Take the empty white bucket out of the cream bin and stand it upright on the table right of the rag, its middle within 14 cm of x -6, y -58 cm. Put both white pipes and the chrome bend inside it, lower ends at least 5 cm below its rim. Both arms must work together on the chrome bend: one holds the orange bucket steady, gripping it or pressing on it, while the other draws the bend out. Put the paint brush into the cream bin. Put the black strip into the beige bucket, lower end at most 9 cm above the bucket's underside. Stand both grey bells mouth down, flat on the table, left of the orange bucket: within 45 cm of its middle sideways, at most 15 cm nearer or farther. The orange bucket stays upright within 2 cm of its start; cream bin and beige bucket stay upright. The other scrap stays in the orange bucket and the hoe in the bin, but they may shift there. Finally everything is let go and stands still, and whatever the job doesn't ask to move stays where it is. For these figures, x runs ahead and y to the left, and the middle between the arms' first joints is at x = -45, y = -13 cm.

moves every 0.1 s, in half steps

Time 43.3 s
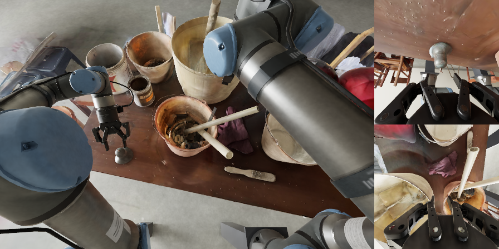C564 R533622344496600502473501404038 L424677301515562423598501520066

R570520328497450492500
R561526359497458493500
R540520409497474495500
R518510458498488498500
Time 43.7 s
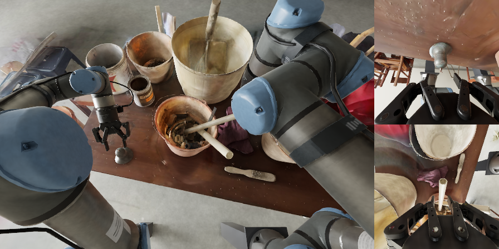C564 R543626321500600500496500400038 L424677301515562423598501520066

R504502488
R500498498
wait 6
R500512500500500500508
R498522500500500498508
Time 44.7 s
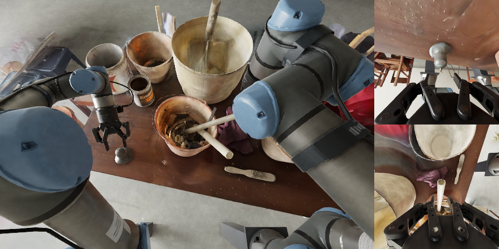C564 R543627320500600500496500400042 L424677301515562423598501520066

R498532500501500496508
R498534500
R500536500
R500534500
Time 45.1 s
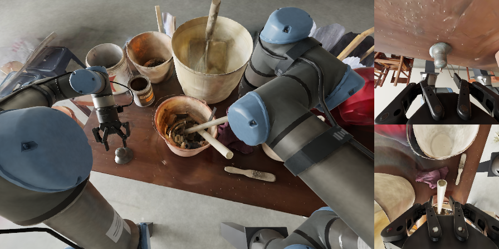C564 R543632320502600500496500400046 L424677301515562423598501520066

R500534500
R500534500
R502526500
R502518500
